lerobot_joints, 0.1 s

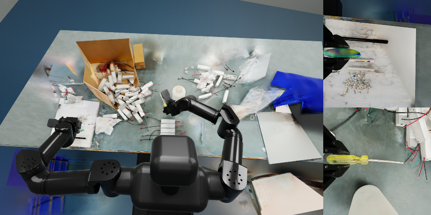R joints -64 -19 87 -79 -115 48 -50, 468 4 59, 27 14 -95, 48 -88 0, 21. L joints -57 97 -94 -101 170 -13 55, 278 616 86, 0 21 -98, 100 3 1, 20. Camera 37 37 1213, 36 1 -93, 5 -100 1
{"right_j1.pos": -63.9, "right_j2.pos": -19.5, "right_j3.pos": 87.3, "right_j4.pos": -79.2, "right_j5.pos": -114.8, "right_j6.pos": 47.6, "right_j7.pos": -49.9, "right_grip.pos": 19, "left_j1.pos": -57.0, "left_j2.pos": 97.4, "left_j3.pos": -93.8, "left_j4.pos": -100.8, "left_j5.pos": 170.4, "left_j6.pos": -12.5, "left_j7.pos": 54.6, "left_grip.pos": 19}

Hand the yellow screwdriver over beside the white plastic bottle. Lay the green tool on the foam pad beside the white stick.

{"right_j1.pos": -62.3, "right_j2.pos": -14.4, "right_j3.pos": 87.1, "right_j4.pos": -73.6, "right_j5.pos": -115.4, "right_j6.pos": 44.5, "right_j7.pos": -51.9, "right_grip.pos": 0, "left_j1.pos": -56.0, "left_j2.pos": 95.5, "left_j3.pos": -95.3, "left_j4.pos": -94.2, "left_j5.pos": 171.0, "left_j6.pos": -8.5, "left_j7.pos": 51.7, "left_grip.pos": 0}
